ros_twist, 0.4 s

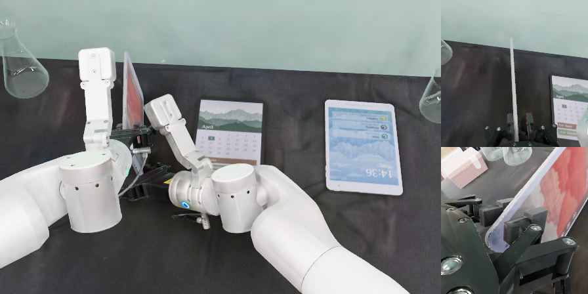R 584 148 27, 44 71 -55, 67 -67 -33, 70. L 616 142 126, 79 0 -61, 7 -99 9, 20. Camera 107 -13 840, 56 1 -83, 2 -100 0

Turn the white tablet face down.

right_twist: {linear: {x: -0.041, y: -0.112, z: 0.035}, angular: {x: -0.02, y: -0.01, z: -0.05}}
right_gripper: {position: 0.070}
left_twist: {linear: {x: 0.007, y: -0.013, z: -0.006}, angular: {x: 0.21, y: 0.01, z: 0.01}}
left_gripper: {position: 0.000}
